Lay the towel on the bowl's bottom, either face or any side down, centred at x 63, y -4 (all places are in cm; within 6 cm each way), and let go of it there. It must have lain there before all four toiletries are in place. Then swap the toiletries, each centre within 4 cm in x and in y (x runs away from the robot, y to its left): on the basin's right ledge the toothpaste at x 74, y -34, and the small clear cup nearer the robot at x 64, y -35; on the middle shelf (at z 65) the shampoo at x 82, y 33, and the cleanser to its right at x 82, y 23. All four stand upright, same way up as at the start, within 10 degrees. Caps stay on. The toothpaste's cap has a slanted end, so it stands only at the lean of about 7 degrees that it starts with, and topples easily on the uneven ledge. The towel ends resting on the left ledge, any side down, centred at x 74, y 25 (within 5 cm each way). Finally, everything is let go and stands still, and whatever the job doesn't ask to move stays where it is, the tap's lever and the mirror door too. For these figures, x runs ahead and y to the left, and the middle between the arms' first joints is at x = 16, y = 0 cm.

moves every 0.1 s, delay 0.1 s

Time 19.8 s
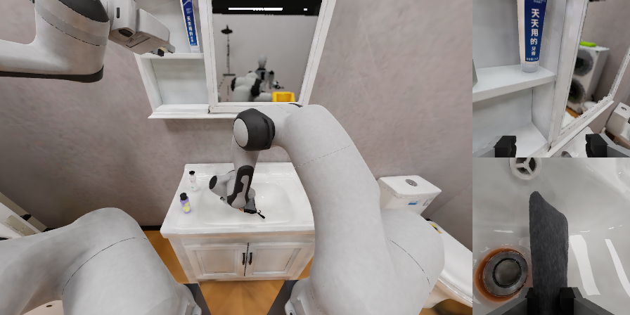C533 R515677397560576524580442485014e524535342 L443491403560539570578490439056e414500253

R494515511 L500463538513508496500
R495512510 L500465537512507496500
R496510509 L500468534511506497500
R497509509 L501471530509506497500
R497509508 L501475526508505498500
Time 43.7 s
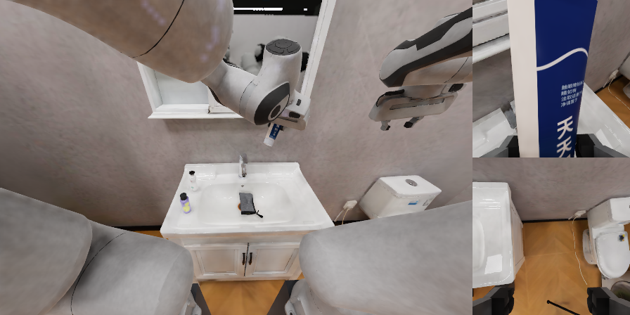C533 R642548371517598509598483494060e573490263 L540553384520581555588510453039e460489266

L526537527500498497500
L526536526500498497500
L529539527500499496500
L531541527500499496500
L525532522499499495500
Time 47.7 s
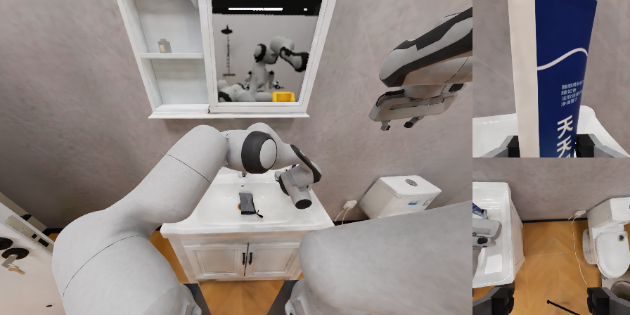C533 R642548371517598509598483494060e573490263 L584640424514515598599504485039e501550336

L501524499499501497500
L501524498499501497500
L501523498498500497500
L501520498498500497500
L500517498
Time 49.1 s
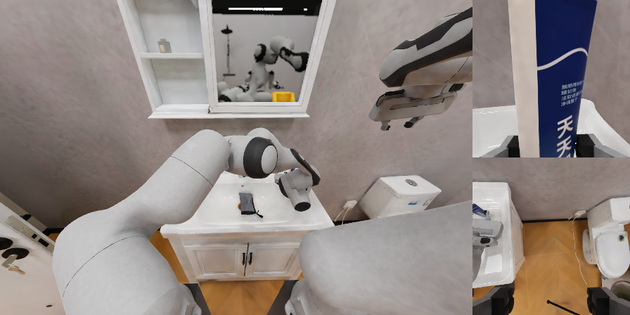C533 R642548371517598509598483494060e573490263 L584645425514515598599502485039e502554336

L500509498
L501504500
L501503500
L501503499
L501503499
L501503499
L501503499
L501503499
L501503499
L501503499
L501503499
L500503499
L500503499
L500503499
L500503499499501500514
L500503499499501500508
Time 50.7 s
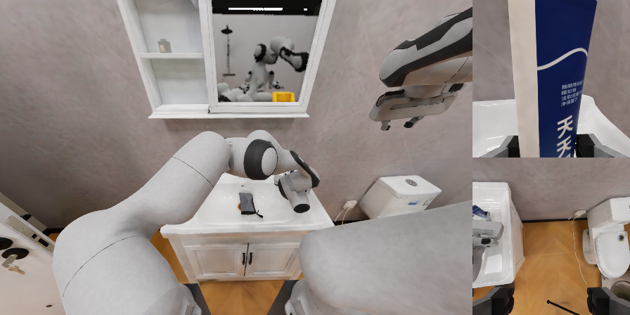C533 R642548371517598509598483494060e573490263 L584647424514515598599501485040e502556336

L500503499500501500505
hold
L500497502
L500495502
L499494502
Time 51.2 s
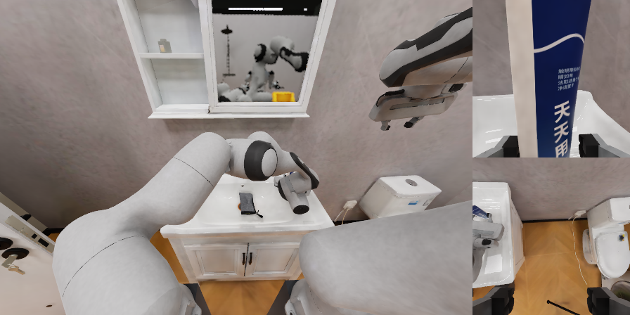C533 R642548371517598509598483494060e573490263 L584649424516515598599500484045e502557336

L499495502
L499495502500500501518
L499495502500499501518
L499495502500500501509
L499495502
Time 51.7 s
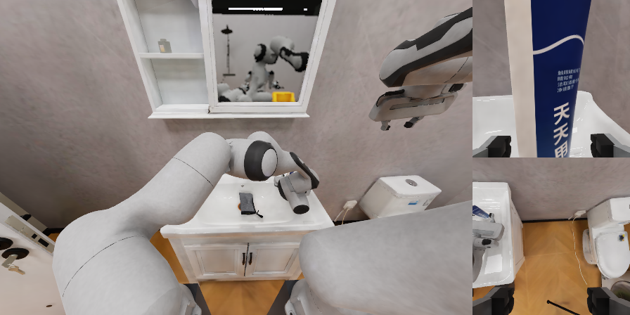C533 R642548371517598509598483494060e573490263 L584649424516515598599500484065e502557336

L499496501
L499496501
L499496501
L499496501
L497492490
L495489479
L492484466
L487477455
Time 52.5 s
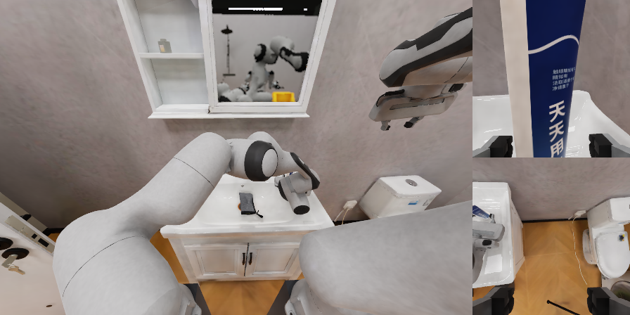C533 R642548371517598509598483494060e573490263 L585649422516515597599500484062e503556336

L476463453498497501505
L466451455496496501505
L455438463494495501500
L458447474495496502500
L452444477494495502500
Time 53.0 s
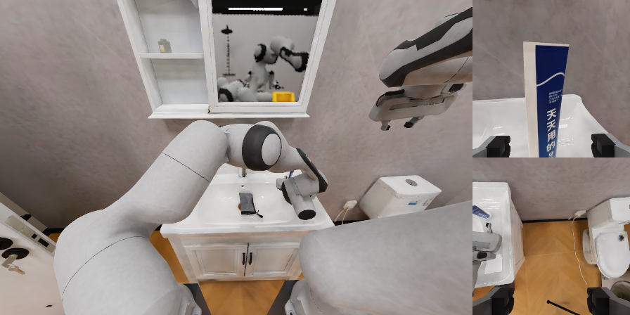C533 R642548371517598509598483494060e573490263 L583640411515517597599500484066e501543332

L448445477492495502500
L445443475491495502500
L443437473491495503500
L453451476493496503500
L452450474493496504500
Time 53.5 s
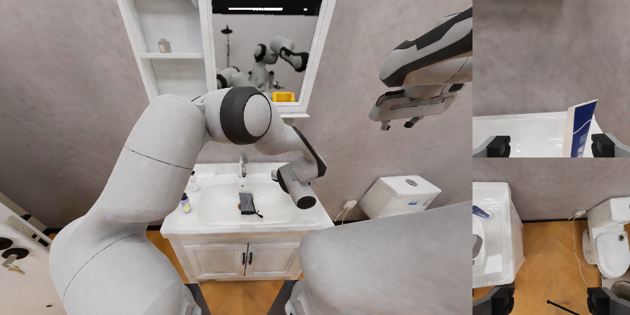C533 R642548371517598509598483494060e573490263 L572621407511524596599497489066e492523327

L451450474493496505500
L447446474492496506500
L443439475492496506500
L451452478494497505500
L449452477494496505500
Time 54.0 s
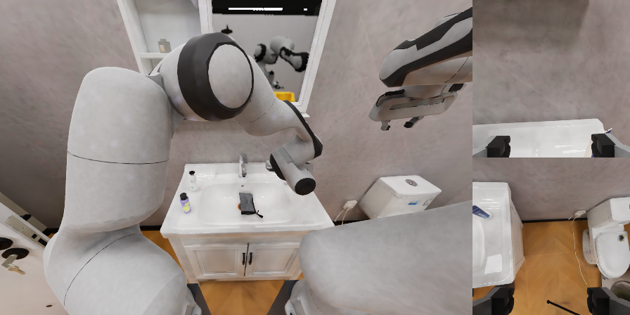C533 R642548371517598509598483494060e573490263 L561604404508532594600497493066e481507317

L447453477494496505500
L444450478494495505500
L440445480494495505500
L437442480494495505500
L435442481494495505500
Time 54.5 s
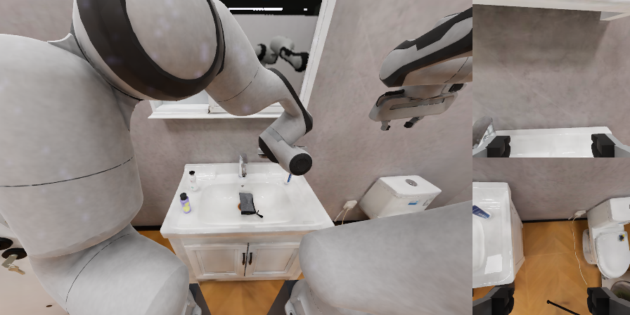C533 R642548371517598509598483494060e573490263 L549586402505538592600497496066e471496303

L434443482495495505500
L433446484495495504500
L434448485495495504500
L434451486495495504500
L435452488496495504500
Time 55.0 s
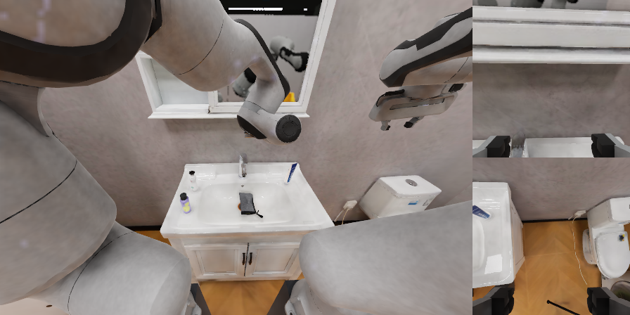C533 R642548371517598509598483494060e573490263 L532564402501544590600498500066e461489284

L436454489496496503500
L437455489496496503500
L438456489495496502500
L440457489495496502500
L441457489495496502500
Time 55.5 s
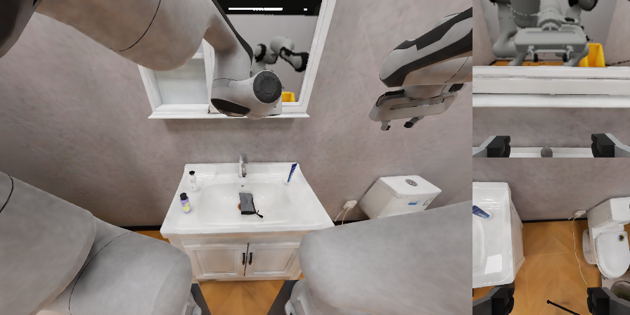C533 R642548371517598509598483494060e573490263 L513543404496547588600499505066e454488270

L442459488495496502500
L444460488495496502500
L445461488495497501500
L446461489495497501500
L446461491495497501500
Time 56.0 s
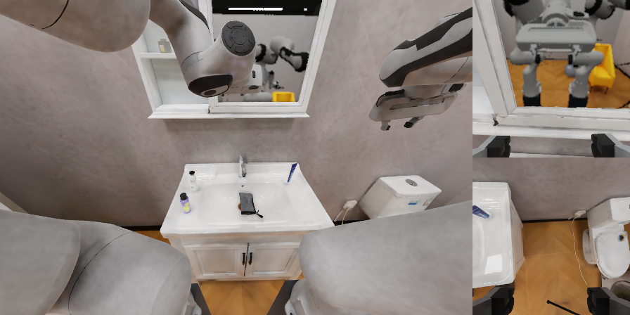C533 R642548371517598509598483494060e573490263 L494524407493550586600499509066e448489261

L447461492495497502500
L448461493495497501500
L448462494494497501500
L449463495494498501500
L449464496494499500500
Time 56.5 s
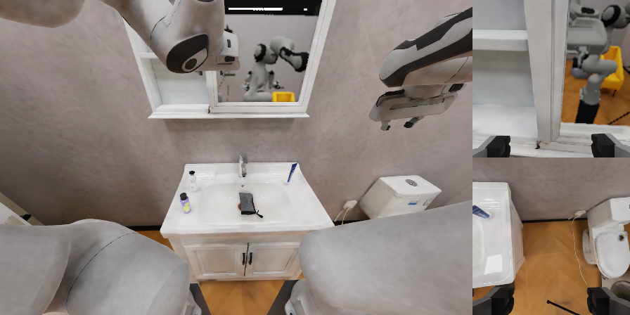C533 R642548371517598509598483494060e573490263 L474506409489552585599500513066e441490257

L449465497494499500500
L448466497494500500500
L449466497494500500500
L449467498495500499500
L450467499495501499500
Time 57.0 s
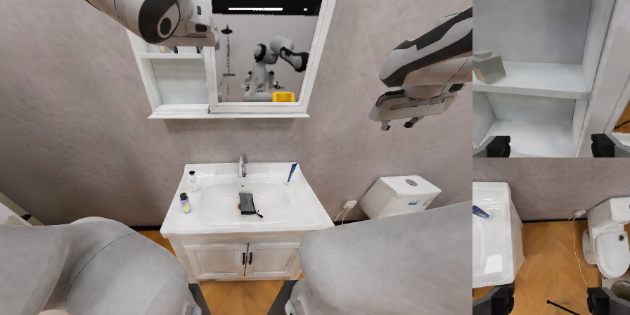C533 R642548371517598509598483494060e573490263 L454489412486553584599500516066e437491258

L450468501495501499500
L451469503494501499500
L460476504494501499500
L469482506495501499500
L485493506495502499500
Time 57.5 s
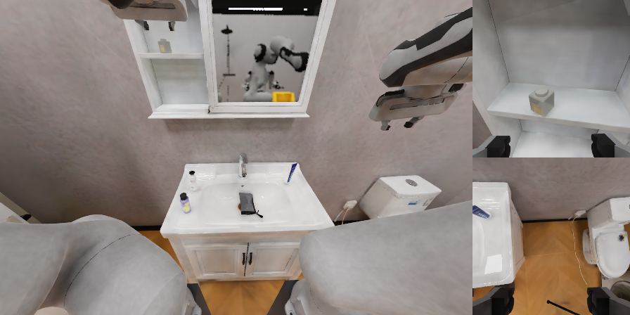C533 R642548371517598509598483494060e573490263 L434475412485554583598500518066e434491260

L495502505495502499500
L501507504495502499500
L503510502495502499500
L502510500495502499500
L501509498495502499500
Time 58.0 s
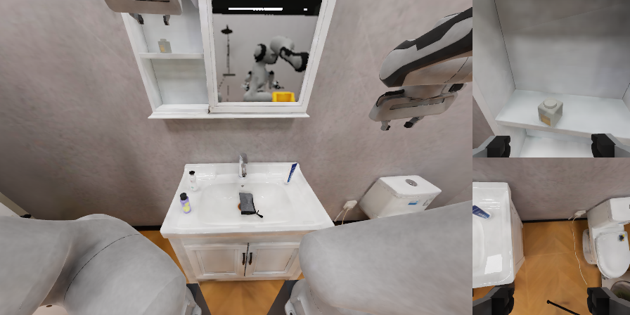C533 R642548371517598509598483494060e573490263 L432472414485554583598500518066e434491262

L500509498495502499500
L500509498496502499500
L501509498496502499500
L501509498496503499500
L501509498496503499500
L501509498496502499500
L501509498496502499500
L501509498496502499500
L501509498496502499500
L501509498496502499500
L501509498496502499500
L500508498496502499500
L500506498497502499500
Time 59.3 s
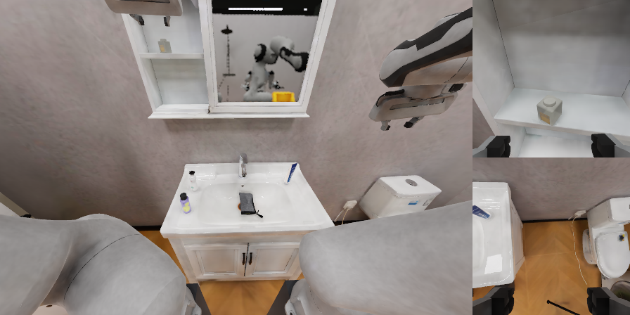C533 R642548371517598509598483494060e573490263 L432473414486556582599500517066e434490263

L500504499
L499503499
L499502499
L499502499
L499502499
L499502499
L501502503499496500500
L502501507499492500500
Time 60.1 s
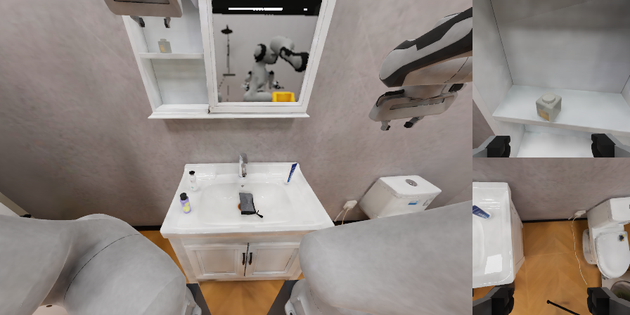C533 R642548371517598509598483494060e573490263 L432474413487557581599500516066e435490263

L504500513500486500500
L506498518501481500500
L501504527501481501500
L495511534501484502500
L488517537501488502500
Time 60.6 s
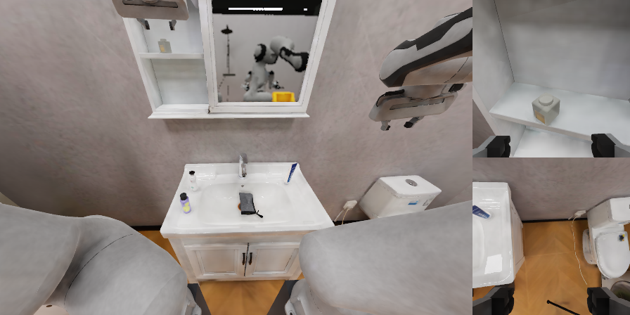C533 R642548371517598509598483494060e573490263 L434475418478559578596499528066e438489267

L484518535501491502500
L485512529503494502500
L487509524503495501500
L489506519504496500500
L491504516504497499500
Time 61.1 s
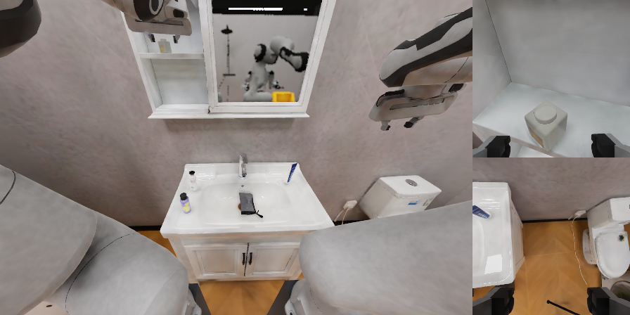C533 R642548371517598509598483494060e573490263 L431482428472560575594502534066e443488277

L492503514504497499500
L493502512503498499500
L493502511503498499500
L494502511503498499500
L493502511503498499500
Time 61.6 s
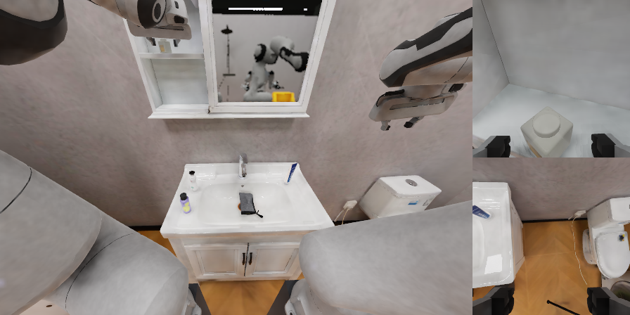C533 R642548371517598509598483494060e573490263 L429485432471559575594502535066e444488280

L493503512503498499500
L494501510503498499500
L495500508503499499500
L496498506503499499500
L496497504503499499500
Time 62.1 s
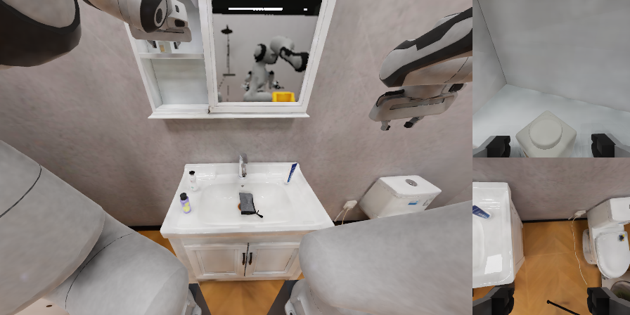C533 R642548371517598509598483494060e573490263 L429486434471559575594501535066e444488282

L496497504
L496497504
L496498504
L496498504
L496498504
L496498504
L496498504
L496499503
L498499502
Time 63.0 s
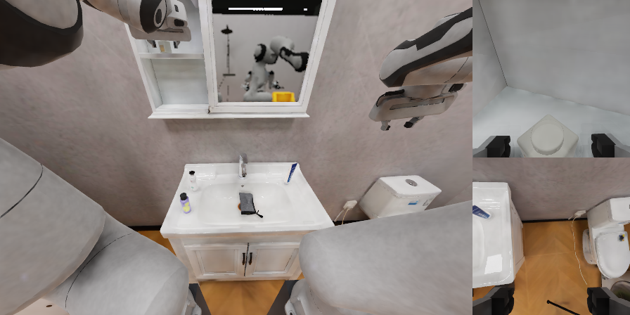C533 R642548371517598509598483494060e573490263 L428486434471558576594500535066e444488282

hold
hold
hold
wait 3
L501500500500499500495
L500501500500499500495
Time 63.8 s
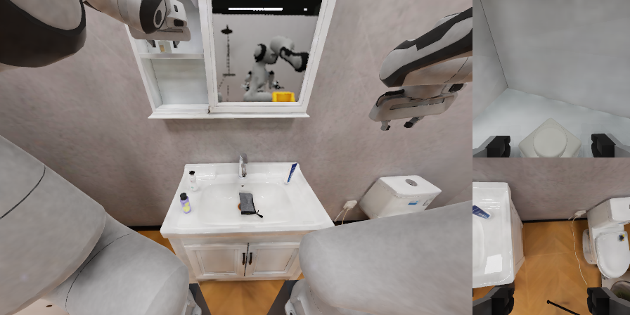C533 R642548371517598509598483494060e573490263 L428485435471557577593500536066e445489282

L499501500500499500495
L499500500500500501495
L499500500500500501495
L500500500500500501495
L500500500500500501495
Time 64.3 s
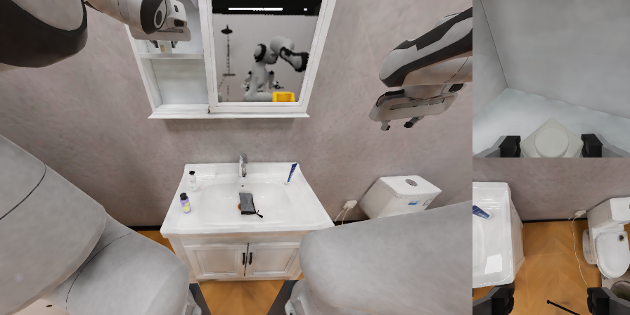C533 R642548371517598509598483494060e573490263 L428486435471557576593499536051e445489282

L500500500500500501495
L499500499500500501495
L499500499500500501495
L499500499500500501495
L499500499500500501495
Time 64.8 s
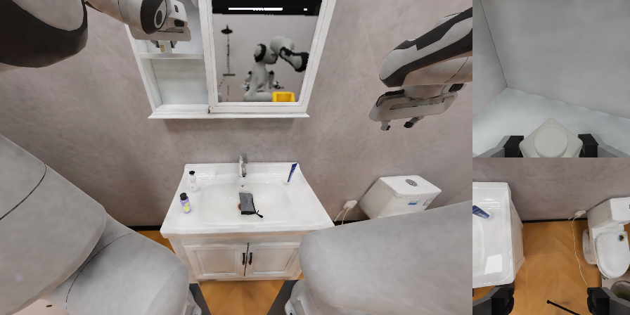C533 R642548371517598509598483494060e573490263 L428486435471557576593499536044e445489282

L499500499500500501508
L499494499
L500488498
L504486489
L507485480
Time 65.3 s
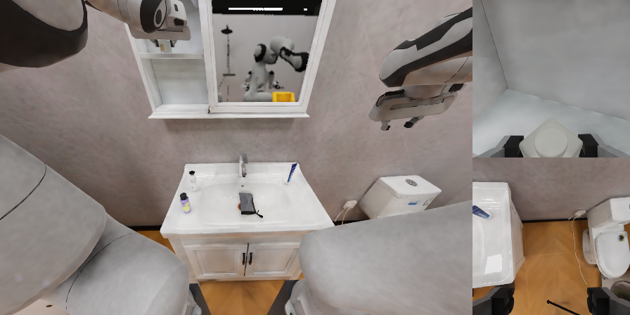C533 R642548371517598509598483494060e573490263 L428484435471557577593499536044e445489282

L510490471
L510493464
L509495461
L507499461
L504503466
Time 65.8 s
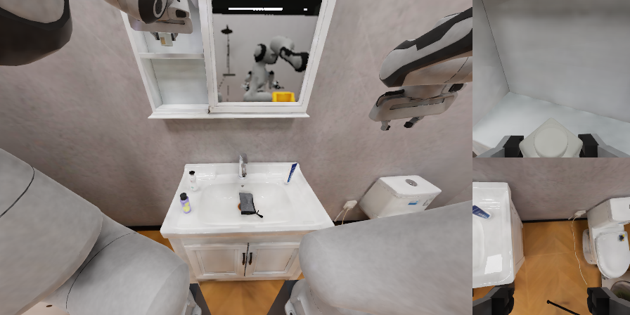C533 R642548371517598509598483494060e573490263 L431480431470556577593500536044e444488279

L503505469
L503506471
L503507472
L504506472
L504506472
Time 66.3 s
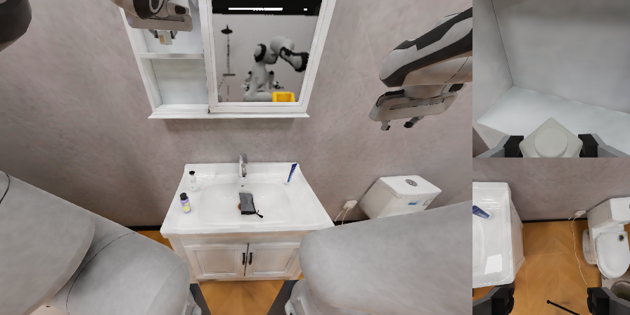C533 R642548371517598509598483494060e573490263 L433479426470556577593500536044e443488274

L503505472
L502505474
L501505477
L500505480
L499506482
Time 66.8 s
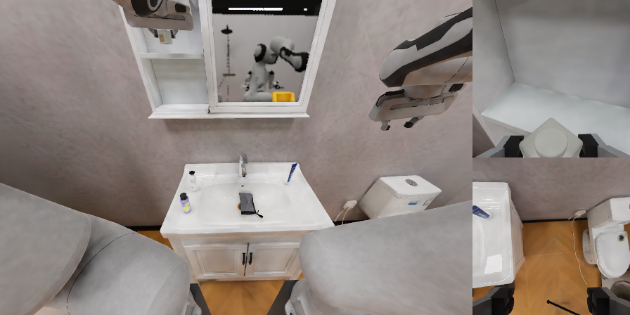C533 R642548371517598509598483494060e573490263 L434479423471556577593500536044e443488271

L499506482
L499506482
L499505482
L499505482
L500505482
L500505482
L500505482
L499505482
L499505482
L499504484
L500503486
L500503487
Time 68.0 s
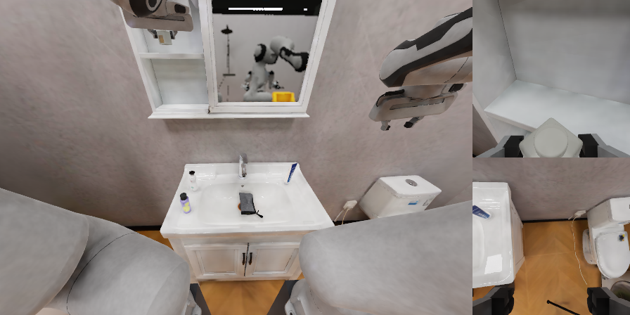C533 R642548371517598509598483494060e573490263 L434480422470557577593500536044e442488270

L500503488
L500503488
L500502488
L499502488
L500502489
L500502491
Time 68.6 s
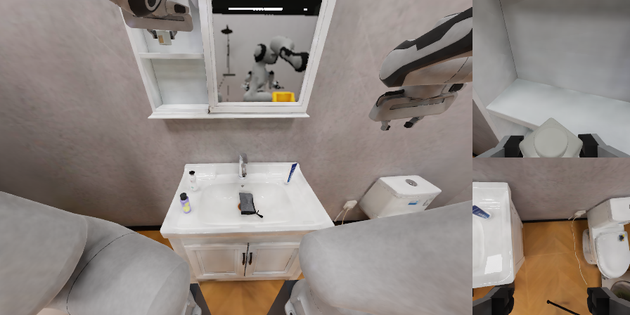C533 R642548371517598509598483494060e573490263 L434480421470557577593500536044e442489269

L500502493
L500502493
L500502494
L500502494
L509508489499501500500
L519515485499502500500
L529523480498504500500
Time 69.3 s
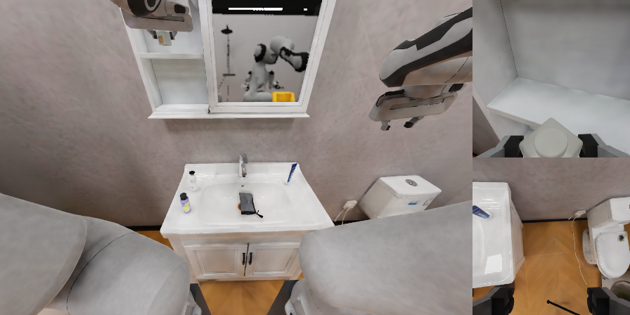C533 R642548371517598509598483494060e573490263 L435481420470557577593500536044e442489268

L534528476498505500500
L534529474498505501500
L534529473499505501500
L534529473499505501500
L534529473500506500500
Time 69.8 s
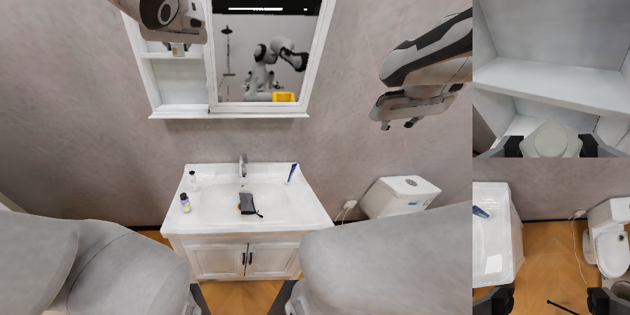C533 R642548371517598509598483494060e573490263 L448490415473559576595503531044e442489263

L534529474500506500500
L534529475500506500500
L533529475500506500500
L534529476500506500500
L534528477501506500500
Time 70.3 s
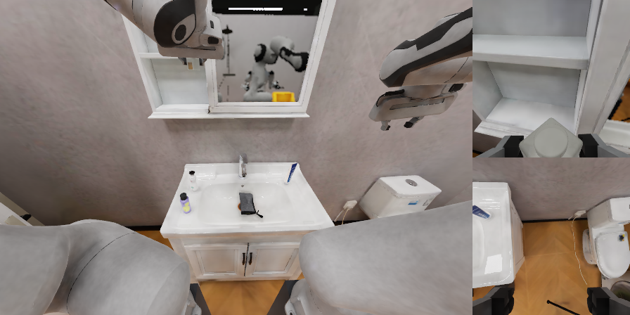C533 R642548371517598509598483494060e573490263 L462501407477561576597504525044e441490257

L534528477501506500500
L534528479501506500500
L534529479500506500500
L534529481500506500500
L534529482500506500500
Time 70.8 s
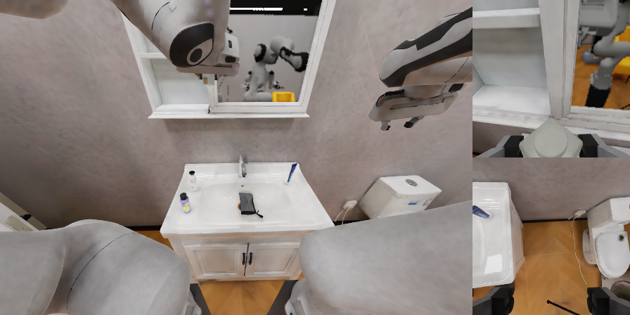C533 R642548371517598509598483494060e573490263 L476513401481562576598506519044e442491253

L534530484501506500500
L534529485501506500500
L534530487500506499500
L535531489500506499500
L535531492500506499500
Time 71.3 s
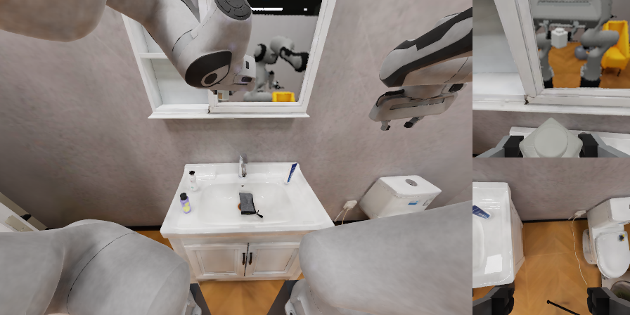C533 R642548371517598509598483494060e573490263 L489525396485562577599507513044e444491253

L536533495500506499500
L537535499500506499500
L538536503499506499500
L538537506499506499500
L537538509499506499500
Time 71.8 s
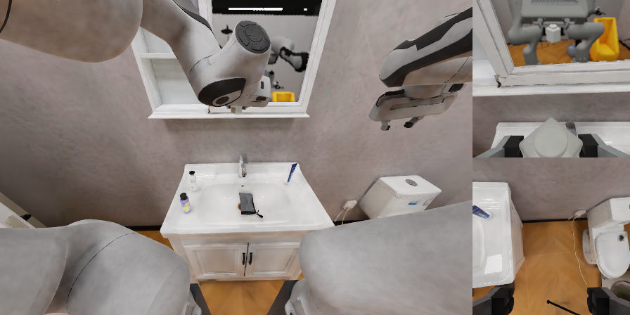C533 R642548371517598509598483494060e573490263 L501537392490563577599508507044e447490255

L537538510499506499500
L536538511499506499500
L536538512499506499500
L537537513499505499500
L538536514499505499500
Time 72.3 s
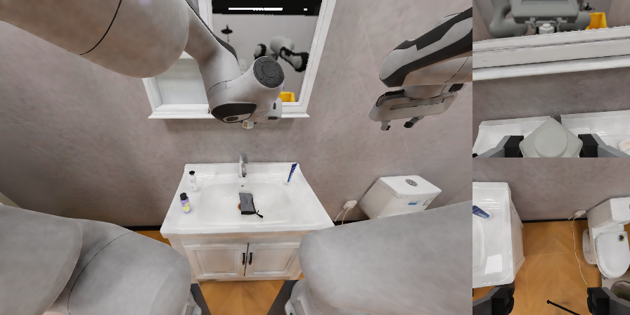C533 R642548371517598509598483494060e573490263 L513551393494563577600509500044e452489263

L540535516499505498500
L541534518499506498500
L541535519499506498500
L541536519499506498500
L541536519499506498500
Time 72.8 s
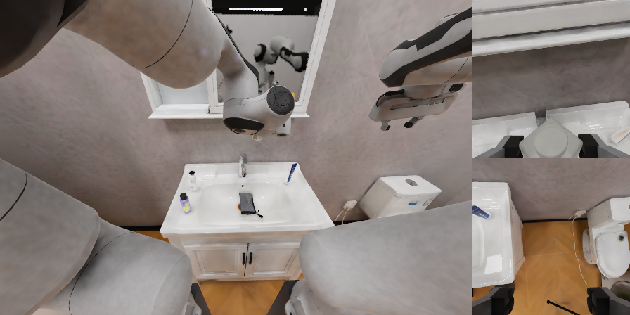C533 R642548371517598509598483494060e573490263 L525565394498563577599509495044e458488275

L542537518499507497500
L542537517498507497500
L542538516498507498500
L542539516499507498500
L543540515499507498500
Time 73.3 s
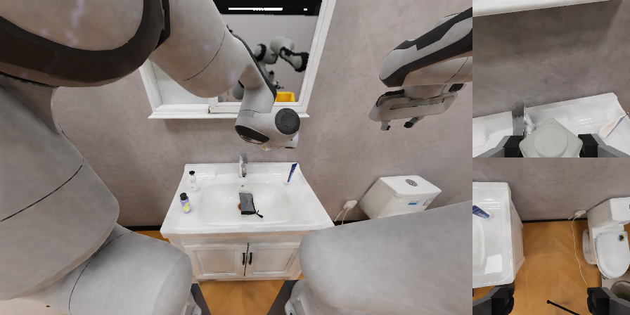C533 R642548371517598509598483494060e573490263 L536578396504564577599509487044e463490289

L543540514499507498500
L544541512500507498500
L544541512500507498500
L542540511500507498500
L542541511501508498500
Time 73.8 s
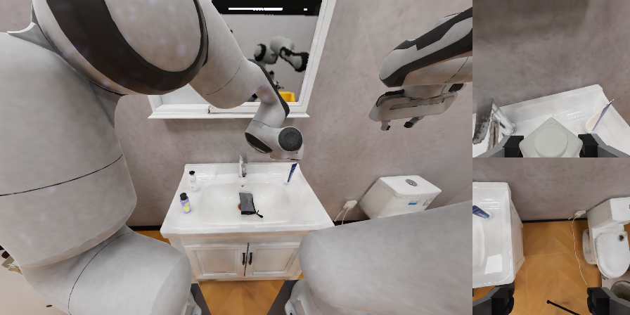C533 R642548371517598509598483494060e573490263 L548592397513564576597507478044e468495303

L542541510501508498500
L540539510501507498500
L540541509501508498500
L541542508501509498500
L539540508501508498500
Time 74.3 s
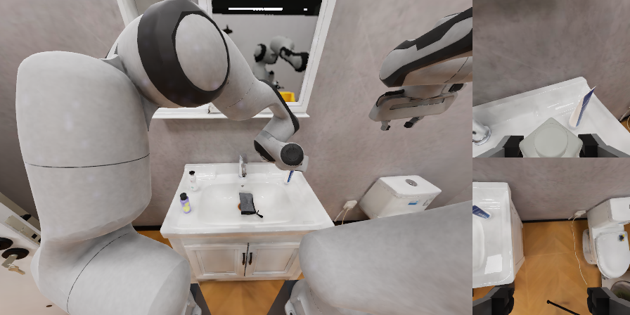C533 R642548371517598509598483494060e573490263 L558606397522564574595505468044e474503315

L539542507502509498500
L540544507502509497500
L538542506502509497500
L539544505502509497500
L539545505502510497500
